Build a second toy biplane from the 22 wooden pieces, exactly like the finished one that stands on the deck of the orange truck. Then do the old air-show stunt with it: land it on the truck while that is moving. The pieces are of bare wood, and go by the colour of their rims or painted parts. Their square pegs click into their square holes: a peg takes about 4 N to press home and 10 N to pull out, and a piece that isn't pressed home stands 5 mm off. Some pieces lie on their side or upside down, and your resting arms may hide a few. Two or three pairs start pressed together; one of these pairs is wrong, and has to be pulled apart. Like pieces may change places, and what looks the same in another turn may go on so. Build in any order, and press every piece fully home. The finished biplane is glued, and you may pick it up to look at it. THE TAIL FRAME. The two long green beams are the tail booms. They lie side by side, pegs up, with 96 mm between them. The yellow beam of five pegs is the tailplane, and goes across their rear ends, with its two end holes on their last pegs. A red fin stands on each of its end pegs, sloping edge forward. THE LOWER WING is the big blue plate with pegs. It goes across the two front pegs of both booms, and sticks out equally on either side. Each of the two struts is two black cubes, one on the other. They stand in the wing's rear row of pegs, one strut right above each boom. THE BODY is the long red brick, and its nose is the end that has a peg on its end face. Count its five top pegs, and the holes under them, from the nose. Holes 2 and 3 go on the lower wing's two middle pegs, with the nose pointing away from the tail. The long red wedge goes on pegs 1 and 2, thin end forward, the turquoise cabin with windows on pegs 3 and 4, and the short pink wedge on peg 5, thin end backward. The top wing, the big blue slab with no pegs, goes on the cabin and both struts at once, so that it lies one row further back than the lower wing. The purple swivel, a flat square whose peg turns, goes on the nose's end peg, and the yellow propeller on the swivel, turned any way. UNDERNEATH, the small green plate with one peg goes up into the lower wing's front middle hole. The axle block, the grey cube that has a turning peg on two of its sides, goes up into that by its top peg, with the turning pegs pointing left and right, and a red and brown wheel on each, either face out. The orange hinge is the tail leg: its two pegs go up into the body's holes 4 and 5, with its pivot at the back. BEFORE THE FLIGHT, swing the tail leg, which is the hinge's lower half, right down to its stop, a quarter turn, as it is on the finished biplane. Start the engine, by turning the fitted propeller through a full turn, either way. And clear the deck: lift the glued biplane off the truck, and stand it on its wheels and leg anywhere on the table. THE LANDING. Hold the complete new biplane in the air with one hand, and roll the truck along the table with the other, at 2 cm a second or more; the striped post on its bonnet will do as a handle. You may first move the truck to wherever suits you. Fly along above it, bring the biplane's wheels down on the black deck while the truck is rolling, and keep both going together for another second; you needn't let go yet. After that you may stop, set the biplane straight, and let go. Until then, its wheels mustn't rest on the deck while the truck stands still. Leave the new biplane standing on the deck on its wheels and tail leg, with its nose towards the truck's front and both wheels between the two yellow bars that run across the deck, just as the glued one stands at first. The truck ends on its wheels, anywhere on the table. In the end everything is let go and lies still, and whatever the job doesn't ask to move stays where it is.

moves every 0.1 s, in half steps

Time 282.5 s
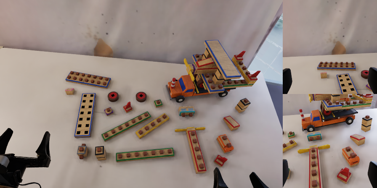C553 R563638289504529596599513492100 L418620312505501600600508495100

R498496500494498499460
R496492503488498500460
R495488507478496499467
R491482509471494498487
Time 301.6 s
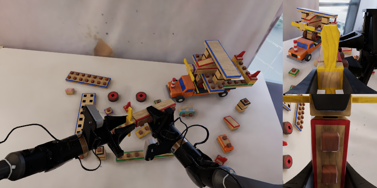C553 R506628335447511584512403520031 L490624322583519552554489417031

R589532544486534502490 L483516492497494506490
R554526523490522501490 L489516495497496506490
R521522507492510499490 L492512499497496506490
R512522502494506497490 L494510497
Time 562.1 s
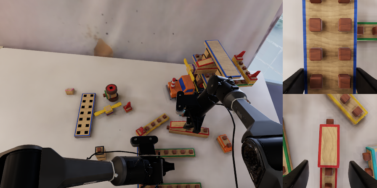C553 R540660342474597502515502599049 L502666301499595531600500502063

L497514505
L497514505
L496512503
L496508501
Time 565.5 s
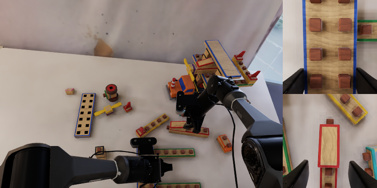C553 R540660342474597502515502599049 L502672302499596529600500502063

L503504495490500499490
L501506496490500499490
L501506494492500499490
L501508494
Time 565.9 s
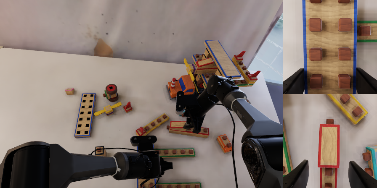C553 R540660342474597502515502599049 L502672303500596526600499502063

L501508492
L501508492
L499508492
L499508492
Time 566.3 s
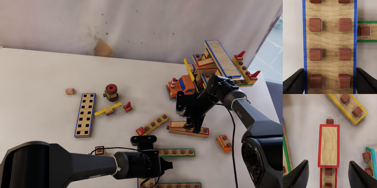C553 R540660342474597502515502599049 L502672303500597526600499502063

L499508494
L499508494
L499502496502500502490
L500498500506498503490
L500498500508498503490
L500500500508498501490
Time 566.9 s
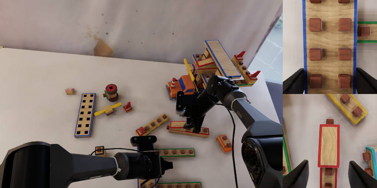C553 R540660342474597502515502599049 L502672303500596527600499503063

L502498500510500501490
L502498498508500501490
L499498496506500501490
L501496494
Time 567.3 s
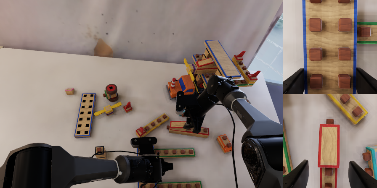C553 R540660342474597502515502599049 L502672303499595530600500503063

L501496492
L501496490504502499490
L499496492502502500490
L499496494
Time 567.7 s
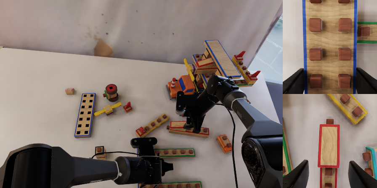C553 R540660342474597502515502599049 L503672303500595531600499503063

L499498494
L499498494
L499498494
L499498494
L499498496
hold
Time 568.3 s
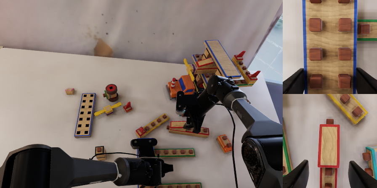C553 R540660342474597502515502599049 L503672302500595531600499502063

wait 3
L498498500498500500490
L496498499496502501490
hold
L498500500496500499490
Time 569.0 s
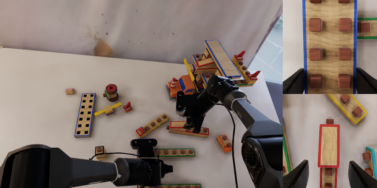C553 R540660342474597502515502599049 L502672301500595530600500501063

hold
L500500502496498499490
hold
L502500502496498499490
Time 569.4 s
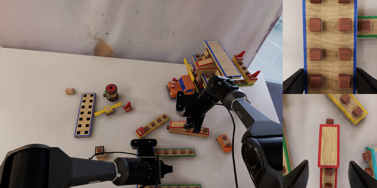C553 R540660342474597502515502599049 L502672301500596529600500500063

L503502504
L500502502496498499490
L500504502
L500504502496500501490
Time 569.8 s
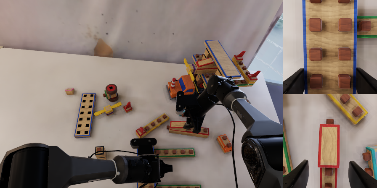C553 R540660342474597502515502599049 L502672301501596527600499501063

L500504502
L500506502
L500506502
L500506502
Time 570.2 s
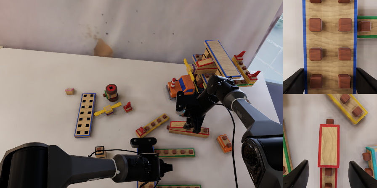C553 R540660342474597502515502599049 L502672301501596526600499501063

L500506502
L500504500
hold
hold
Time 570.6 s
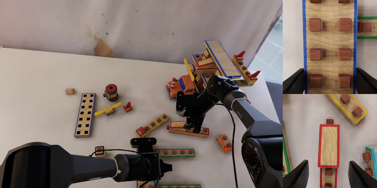C553 R540660342474597502515502599049 L502673301500597526600500501063

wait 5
L500502500
L500504500498500498490
L494520499496498503490
L487536494495498507490
L472554490494498515490
L458570486493498521490
L449582483491498523490
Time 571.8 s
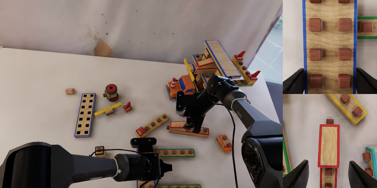C553 R540660342474597502515502599049 L502673301500597525600500501063

L438594478489496524490
L444588477495498525490
L446582477500498526490
L447574479500496528490
